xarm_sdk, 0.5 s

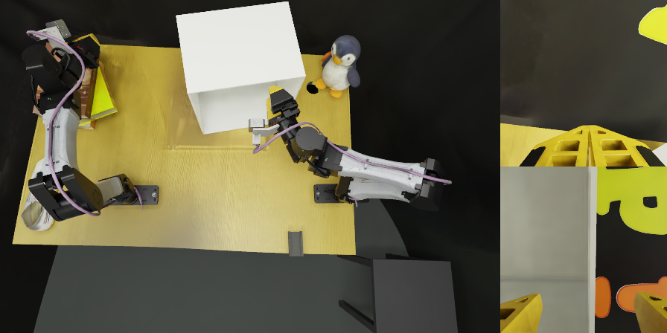R 228 -95 581, 91 42 -2, 1 3 100, 65. L 411 407 560, 94 -28 -21, -16 -88 45, 0. Camera -115 -3 1300, 20 -4 -98, -1 -100 4
right.set_servo_cartesian([228.3, -94.8, 580.9, 91.0, 1.2, 114.8])
right.set_gripper_position(586)
left.set_servo_cartesian([411.4, 406.9, 559.6, 114.4, -60.2, 52.1])
left.set_gripper_position(0)

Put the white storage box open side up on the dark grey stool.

right.set_servo_cartesian([234.9, -94.4, 582.7, 90.9, 0.5, 114.6])
right.set_gripper_position(511)
left.set_servo_cartesian([411.4, 406.9, 559.7, 114.4, -60.2, 52.1])
